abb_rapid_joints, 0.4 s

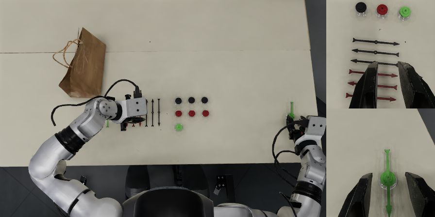R joints 7 -65 -12 24 59 18 26, 255 -426 40, 81 -7 -58, -10 -99 -1, 37. L joints -68 66 -59 -11 -43 38 -52, 270 71 83, 3 -59 -81, -100 -9 3, 21. Camera 149 7 860, 18 0 -98, -2 -100 0
T_ROB_R: MoveAbsJ [7.4,-64.9,-11.9,24.2,58.8,18.1,26.2], vmax, fine, tool0;
T_ROB_R: g_MoveTo 37.3;
T_ROB_L: MoveAbsJ [-68.3,66.3,-59.1,-11.4,-43.4,38.2,-51.5], vmax, fine, tool0;
T_ROB_L: g_MoveTo 21.4;

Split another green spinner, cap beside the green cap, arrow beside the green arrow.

T_ROB_R: MoveAbsJ [-1.8,-60.1,-5.5,33.4,53.4,14.6,27.1], vmax, fine, tool0;
T_ROB_R: g_MoveTo 38.4;
T_ROB_L: g_MoveTo 33.6;
